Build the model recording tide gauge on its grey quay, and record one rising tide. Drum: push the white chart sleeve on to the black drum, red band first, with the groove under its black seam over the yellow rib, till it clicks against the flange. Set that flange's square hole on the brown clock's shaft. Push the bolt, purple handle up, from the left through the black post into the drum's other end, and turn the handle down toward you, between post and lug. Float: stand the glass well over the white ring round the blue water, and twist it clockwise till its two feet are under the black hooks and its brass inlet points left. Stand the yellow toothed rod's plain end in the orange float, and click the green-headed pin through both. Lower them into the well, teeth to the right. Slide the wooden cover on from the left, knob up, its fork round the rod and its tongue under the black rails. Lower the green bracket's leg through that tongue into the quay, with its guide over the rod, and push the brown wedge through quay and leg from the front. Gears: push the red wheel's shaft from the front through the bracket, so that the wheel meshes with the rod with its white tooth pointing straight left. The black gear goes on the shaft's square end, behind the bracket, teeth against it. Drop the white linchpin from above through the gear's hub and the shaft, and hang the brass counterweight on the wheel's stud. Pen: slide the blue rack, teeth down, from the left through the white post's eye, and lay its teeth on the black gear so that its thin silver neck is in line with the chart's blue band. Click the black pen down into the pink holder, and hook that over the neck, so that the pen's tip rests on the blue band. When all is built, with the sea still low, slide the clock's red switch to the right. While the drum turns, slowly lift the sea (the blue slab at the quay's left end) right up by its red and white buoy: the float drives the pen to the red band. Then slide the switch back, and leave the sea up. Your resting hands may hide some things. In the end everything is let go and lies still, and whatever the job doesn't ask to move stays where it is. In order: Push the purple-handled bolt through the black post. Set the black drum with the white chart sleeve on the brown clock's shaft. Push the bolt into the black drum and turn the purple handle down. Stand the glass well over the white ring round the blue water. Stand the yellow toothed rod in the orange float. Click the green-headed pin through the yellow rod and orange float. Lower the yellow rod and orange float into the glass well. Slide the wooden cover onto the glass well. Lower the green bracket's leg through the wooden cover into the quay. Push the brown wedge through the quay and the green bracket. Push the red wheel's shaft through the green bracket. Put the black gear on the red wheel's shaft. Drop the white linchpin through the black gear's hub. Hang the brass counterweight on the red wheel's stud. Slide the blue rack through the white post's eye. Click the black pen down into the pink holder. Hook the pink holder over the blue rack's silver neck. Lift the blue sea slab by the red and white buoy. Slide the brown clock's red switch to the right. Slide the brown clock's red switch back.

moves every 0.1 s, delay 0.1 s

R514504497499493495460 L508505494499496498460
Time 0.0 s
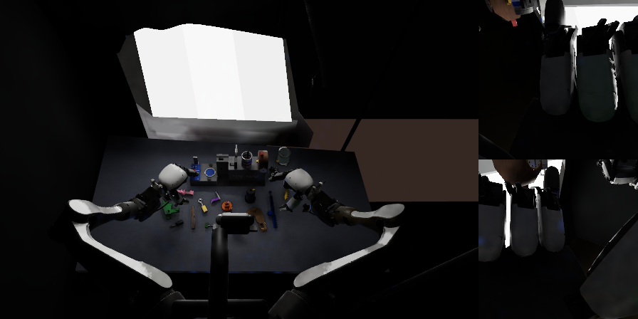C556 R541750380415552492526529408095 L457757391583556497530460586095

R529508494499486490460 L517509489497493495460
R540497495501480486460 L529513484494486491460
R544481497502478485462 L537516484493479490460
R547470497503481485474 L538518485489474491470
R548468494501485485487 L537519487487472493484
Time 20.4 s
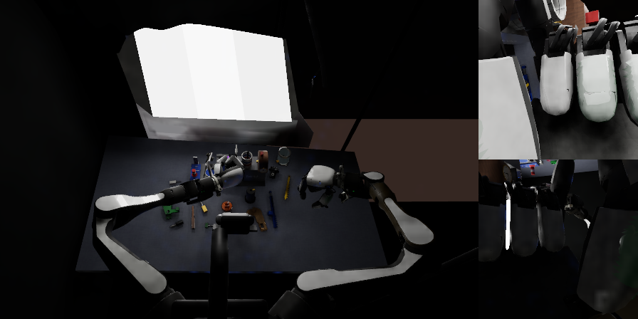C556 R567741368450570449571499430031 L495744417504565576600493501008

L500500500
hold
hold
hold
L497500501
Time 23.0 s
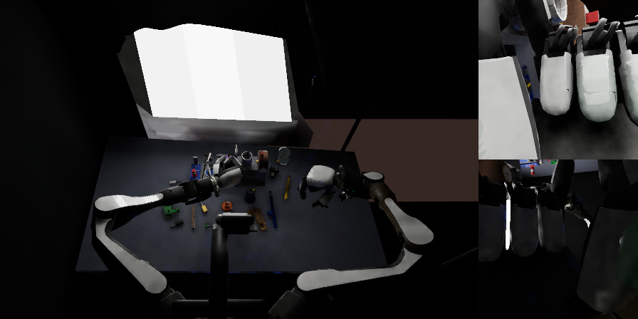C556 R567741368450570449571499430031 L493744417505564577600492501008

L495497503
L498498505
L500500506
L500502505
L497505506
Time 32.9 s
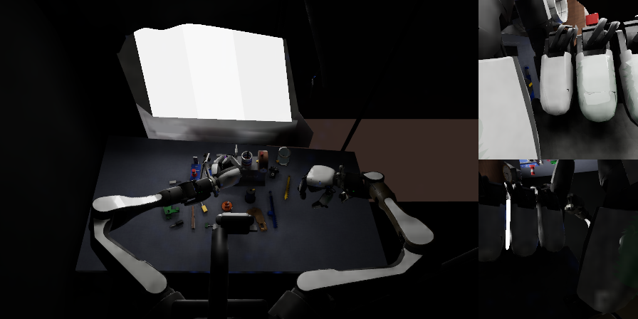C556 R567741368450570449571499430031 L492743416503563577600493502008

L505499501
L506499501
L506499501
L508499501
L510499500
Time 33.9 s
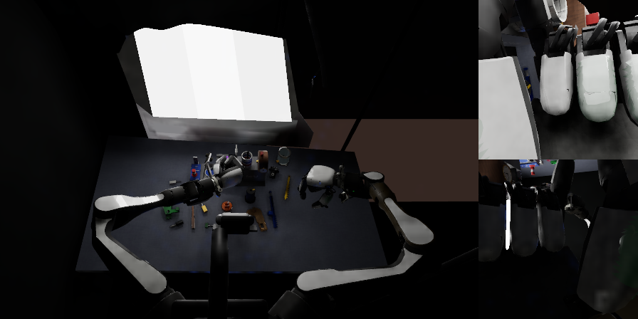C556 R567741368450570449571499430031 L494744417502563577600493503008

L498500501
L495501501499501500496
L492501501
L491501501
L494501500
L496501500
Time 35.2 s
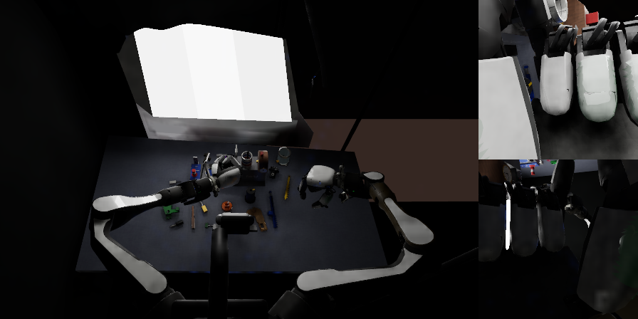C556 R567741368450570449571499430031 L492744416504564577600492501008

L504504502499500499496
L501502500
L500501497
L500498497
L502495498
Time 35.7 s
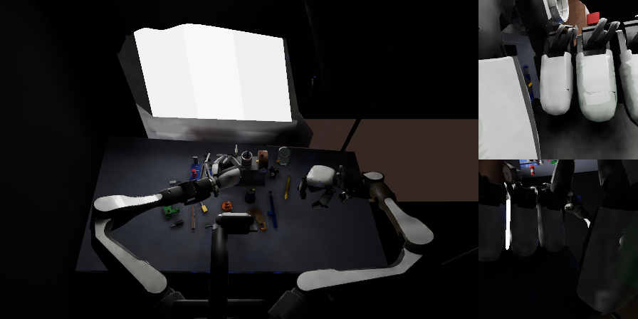C556 R567741368450570449571499430031 L493744416505564577600492501008

L503495499
L504497501
L505499503
L504502503
L502504503
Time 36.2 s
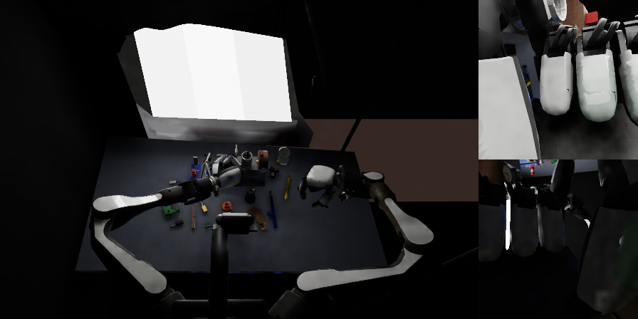C556 R567741368450570449571499430031 L493743417504564576600492501008

L502504499
L500502497
L501499497
L502495498
L502496498
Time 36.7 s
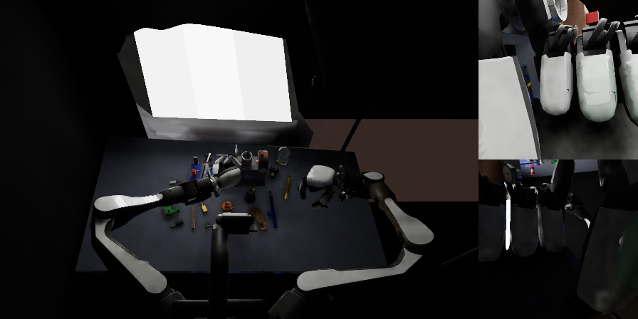C556 R567741368450570449571499430031 L493744416504564577600492501008

L503498501
L505499503
L504501503
L503504502
L502504499
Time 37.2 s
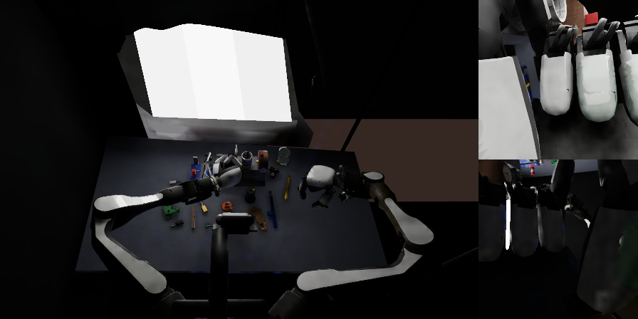C556 R567741368450570449571499430031 L493744417504564576600492501008

L500500500
L500500500
hold
hold
hold
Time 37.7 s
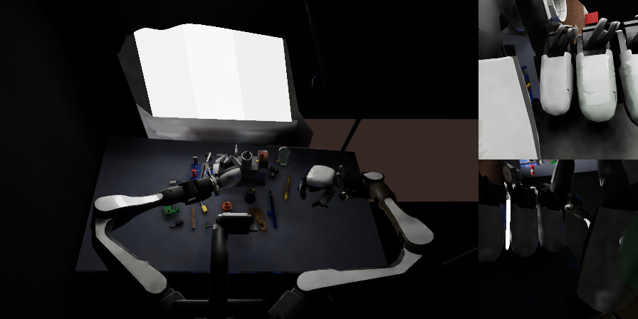C556 R567741368450570449571499430031 L493744417505564577600492501008

L495500500
L489500500
L486500500
L485500500
L489499503495499501496
L494498506489499501496
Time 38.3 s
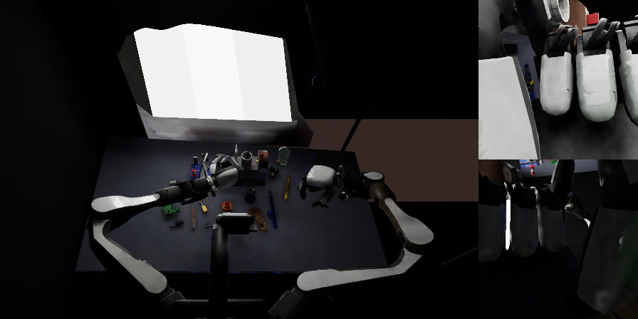C556 R567741368450570449571499430031 L490744417506566575600491501008

L498496507488499501496
L499495507489499501496
L501496507489500501496
L502496507489501501496
L502495507489501501496
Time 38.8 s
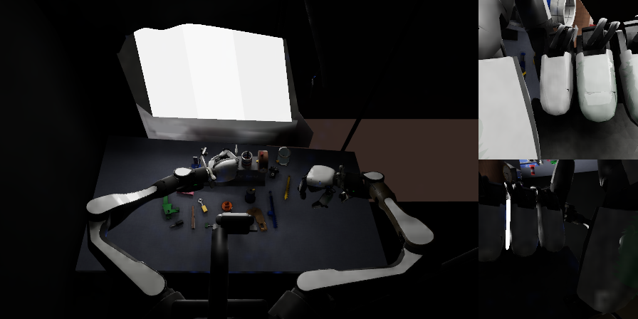C556 R567741368450570449571499430031 L488745418504583555600492505008

L503494507489501501496
L504493508489501500496
L504494508489501500496
L503495508488501500496
L503496507487501500496
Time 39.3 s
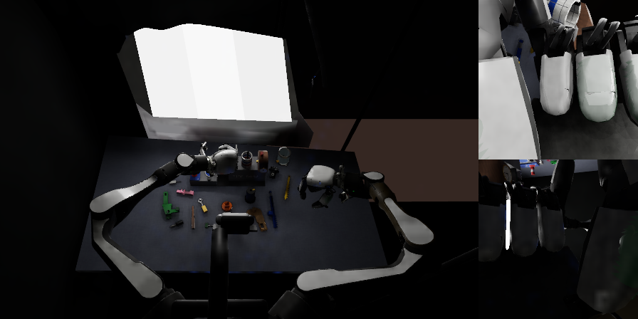C556 R567741368450570449571499430031 L488745420503594533600495506008

L503496506493501500496
L504496505
L503498501
L502499500
hold
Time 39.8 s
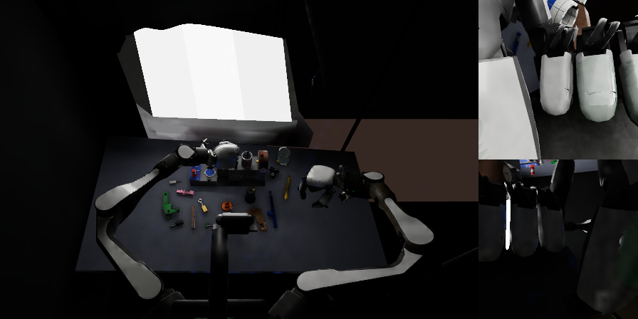C556 R567741368450570449571499430031 L489744421503597524600495506008

hold
L502498500500503503496
L503498499499506506496
L505497500500504504496
L506497501
L506499501
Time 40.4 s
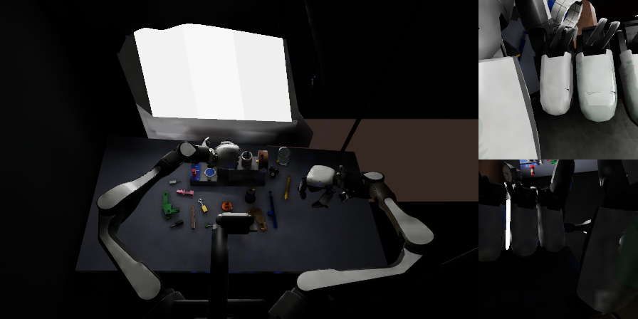C556 R567741368450570449571499430031 L490744421499597524600501501008

L505500501
L504500501
L504500500
L504500500
L504500500
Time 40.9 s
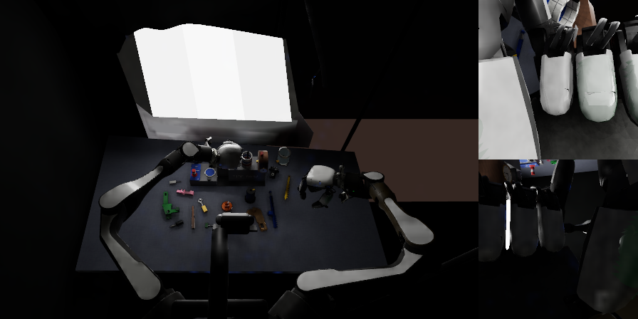C556 R567741368450570449571499430031 L492744421499597524600501501008

L505500500
L505499500
L505499500
L505499501
L504500501
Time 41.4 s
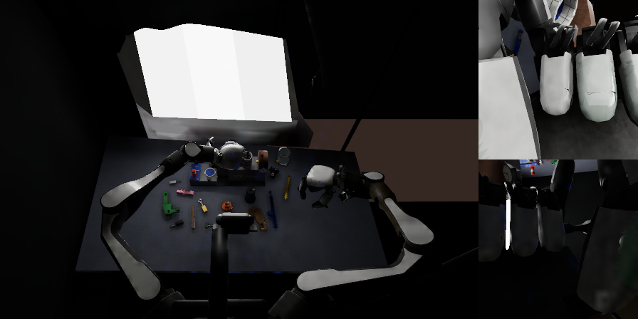C556 R567741368450570449571499430031 L494743421499597524600501501008

L504500500
L505500500
L505500500
L504500500
L502500500
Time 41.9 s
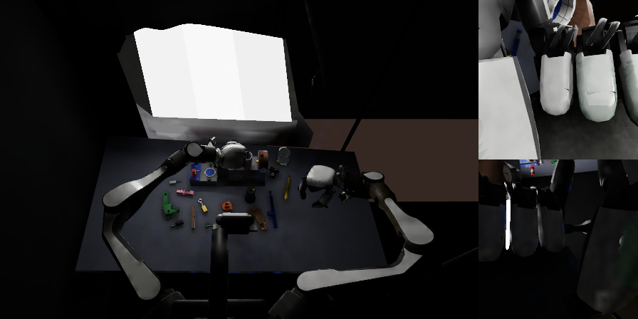C556 R567741368450570449571499430031 L495744421499597524600501501008

hold
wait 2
L501499498500499500514
L501498496
L502497495
L503498493500501500496
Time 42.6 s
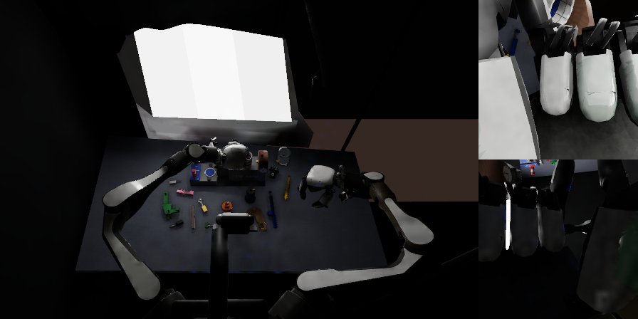C556 R567741368450570449571499430031 L497743420499597524600501502010

L502499493500501500495
L499500493
L497501493
L497503493
L497503496
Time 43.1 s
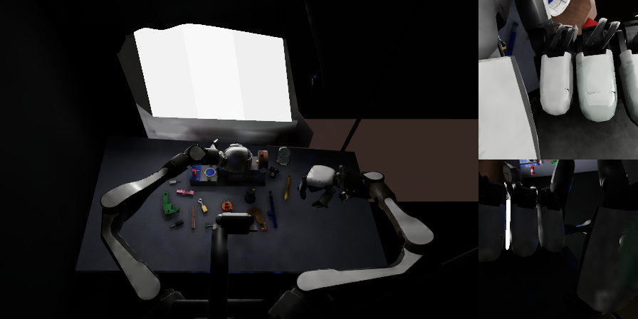C556 R567741368450570449571499430031 L498742417500597525600500501010

L497503498
L498502499
L498502499
L499502499
L499502499
L499501499
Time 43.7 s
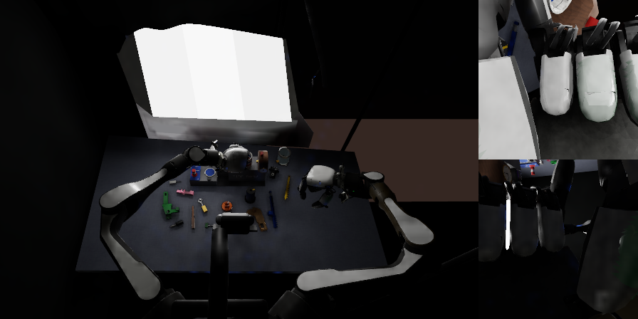C556 R567741368450570449571499430031 L498743417500597525600500501010

hold
L499500499500500500511
L499500500500500500511
L500500500500500500506
L500500500500500500505
hold
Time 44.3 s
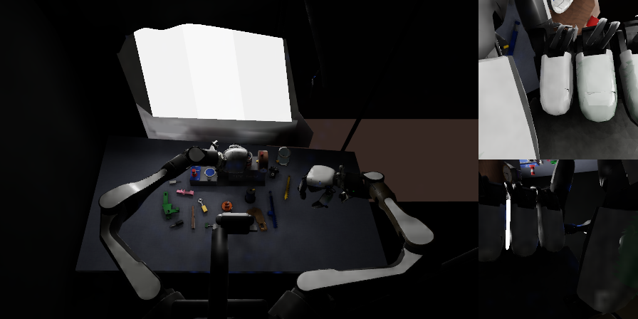C556 R567741368450570449571499430031 L497743417499597525600500501012

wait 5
L500485496
L501470493
L504463498511511502540
L505466503522522504540
L497489501522526507540
L490507500521527509540
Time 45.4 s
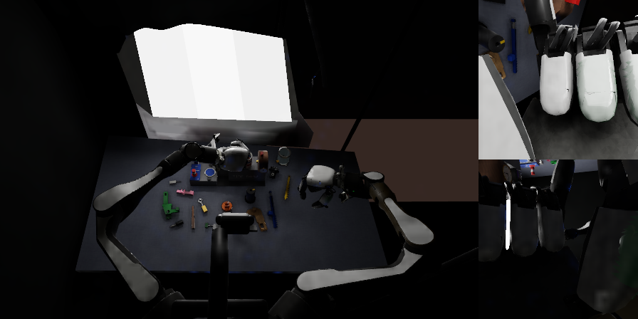C556 R567741368450570449571499430031 L499731416502590544598507481039

L484523499519527509540
L479531499518526509537
L475536497516525507526
L474538496514525505516
L473534499511519503510
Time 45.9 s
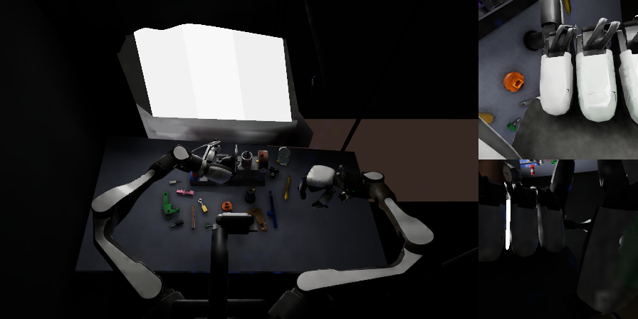C556 R567741368450570449571499430031 L494739415523567571575534443083

L473529503510514502507
L488518510506507501505
L504512516
L511504511
L511500504
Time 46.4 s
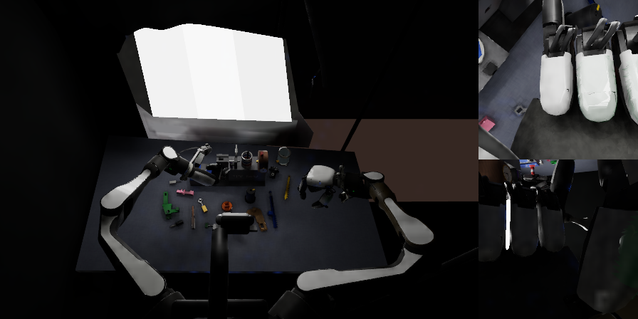C556 R567741368450570449571499430031 L485749419533559574564544437087

L506499500
L503499500
L502499500
L501499500
L501499500
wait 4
L502500503
L503501506
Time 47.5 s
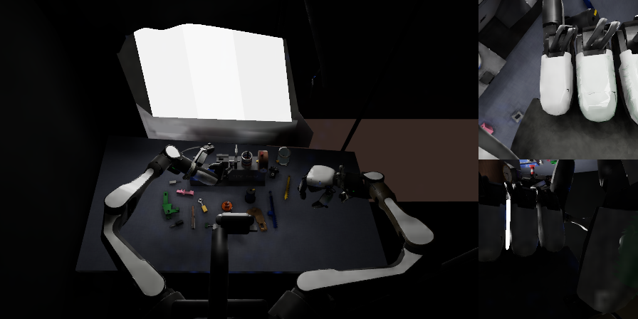C556 R567741368450570449571499430031 L487749419534559574564543436088

L503501507
L502501505
L502501504
L501502505
L500502506
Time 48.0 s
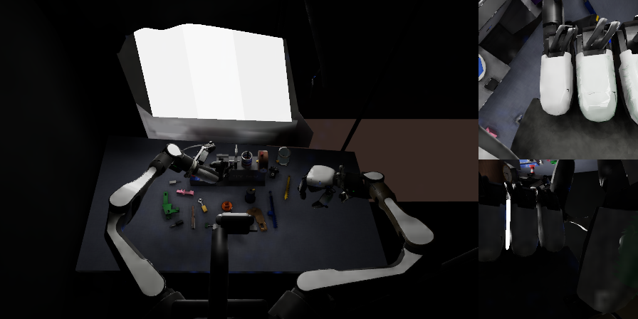C556 R567741368450570449571499430030 L488750422534558574564543436088

L500501507
L500501507
L501500507
L501500506
L500499506
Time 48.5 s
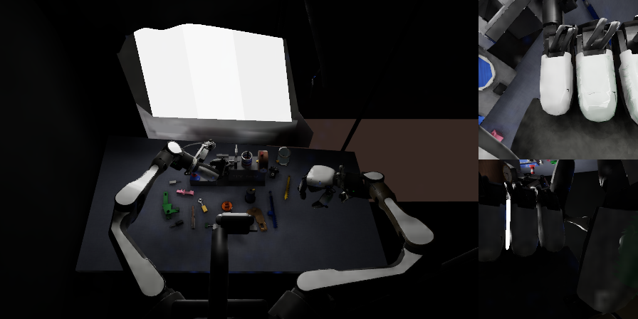C556 R567741368450570449571499430030 L488750425534559574564543436088

L500498505
L500497505500501500500
L500497505499500500500
L500497506
L500496505
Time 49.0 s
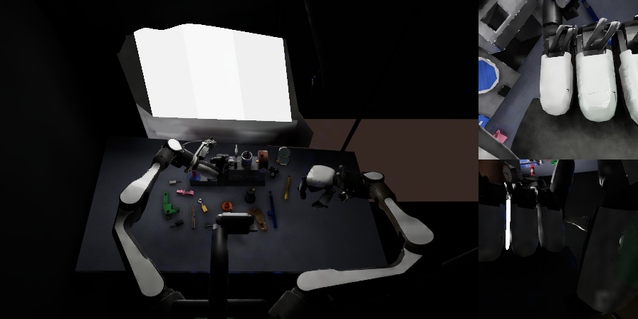C556 R567741368450570449571499430030 L488749426535559573563542435088

L500496505
L500495505
L500495506
L500494506
L500493506501500499500
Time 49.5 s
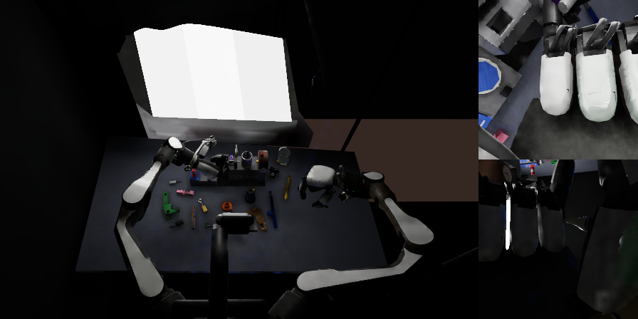C556 R567741368450570449571499430030 L488749427534560572563542435088

L499494506
L499493506
L499492508
L499491509
L499490510
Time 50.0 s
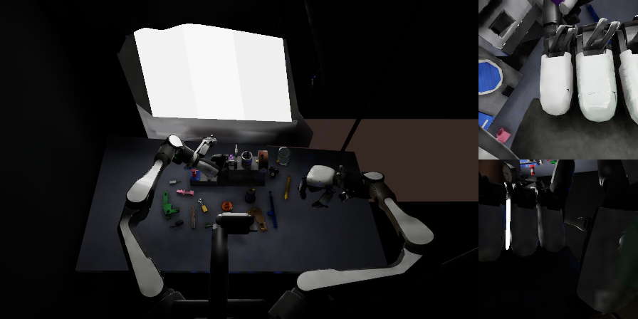C556 R567741368450570449571499430030 L489749428535561571561542433088

L499489511502498498500
L498487510502497498500
L500500500500500500500
L500500500
L500498502
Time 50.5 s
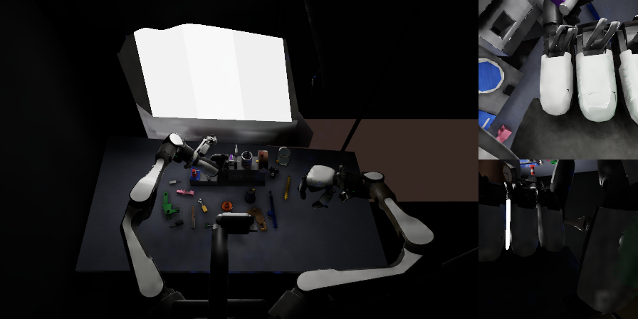C556 R567741368450570449571499430030 L489749428536562570559542432088

L499498502
L498498502
L496498504501496499500
L495498505502493497500
L496496506502495497500
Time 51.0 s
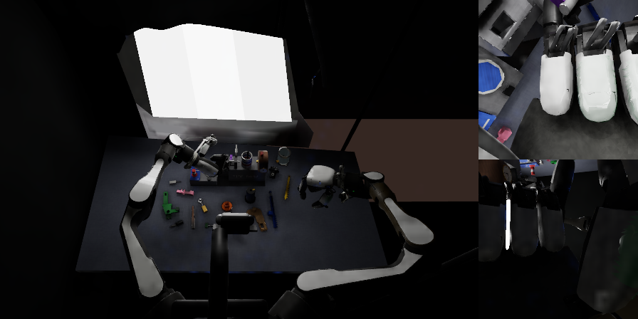C556 R567741368450570449571499430030 L489749428536561570561542433088

L497494507502498499500
L498494508
L498493509
L498493510501497499500
L498492511502497499500
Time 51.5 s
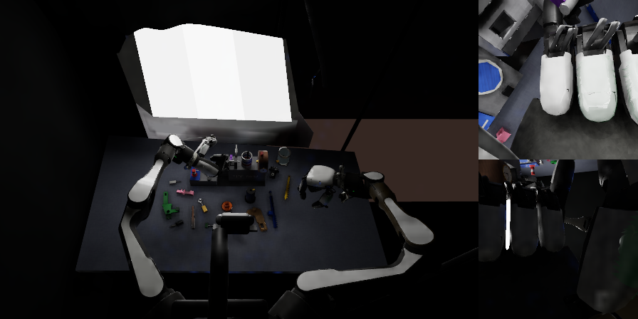C556 R567741368450570449571499430030 L489749428536562570561542432088

L497490512502497498500
L497489513502497498500
L500500500500500500500
hold
L498498503
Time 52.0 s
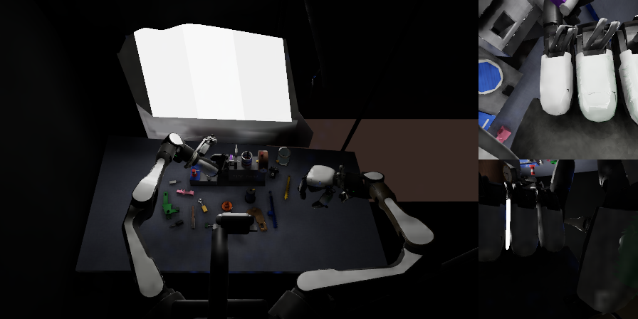C556 R567741368450570449571499430030 L489749428536563569560541431088

L499498503
L499498502
L499497503
L499496504
L499496504
L499496504
L499496504
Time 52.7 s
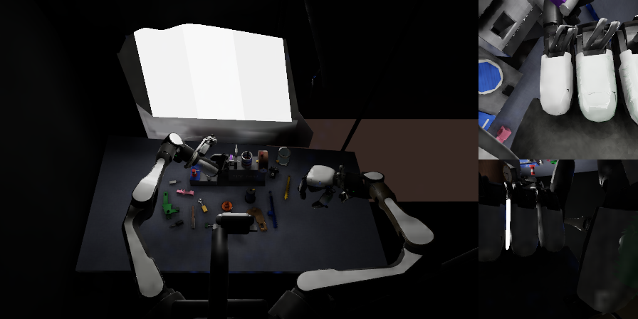C556 R567741368450570449571499430030 L489749428536563569560541431088

L499496504
L499496503
L499496503
L499497503
L499497503
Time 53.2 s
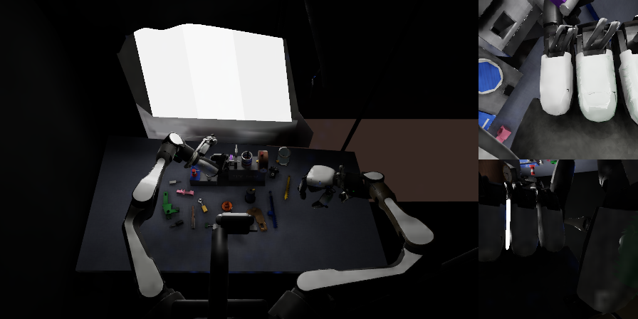C556 R567741368450570449571499430030 L489749428536563569560541431088

L499497503
L499497503
L500497502
L499498502
L500498502
L499498502
L498499502
L498501503
L498501502
L498501502
L498501502
